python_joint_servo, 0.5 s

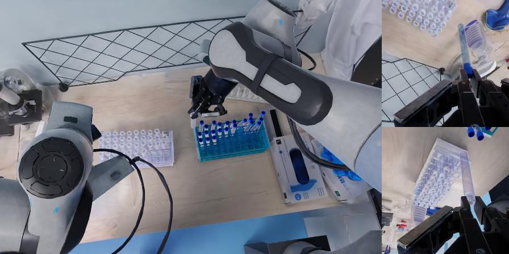R joints 40 2 -22 -121 39 112 -115, 457 -18 266, -24 52 -82, -91 -41 1, 15. L joints -3 -48 -11 -156 15 126 -50, 379 276 352, 36 27 -89, -54 84 4, 11. Camera 171 30 979, 33 -4 -94, -14 -99 0
right.servo_j([0.693, 0.036, -0.382, -2.112, 0.683, 1.962, -2.002])
right.gripper.move(0.015)
left.servo_j([-0.053, -0.846, -0.193, -2.717, 0.257, 2.195, -0.875])
left.gripper.move(0.011)

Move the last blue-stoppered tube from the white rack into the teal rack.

right.servo_j([0.748, 0.178, -0.294, -1.981, 0.782, 2.049, -1.925])
right.gripper.move(0.000)
left.servo_j([-0.072, -1.037, -0.028, -2.770, 0.248, 2.102, -0.665])
left.gripper.move(0.000)
